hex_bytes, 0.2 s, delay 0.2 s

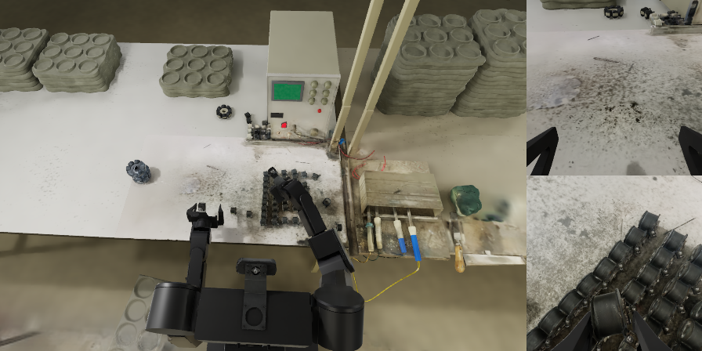R 35 1171 633, -37 81 45, 76 -1 65, 31. L -248 1175 557, 3 32 95, 100 2 -4, 99. Camera 1268, -1 86 52, 100 1 0

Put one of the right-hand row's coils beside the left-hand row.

9A874897880B8077DBE1380080080080080080002D
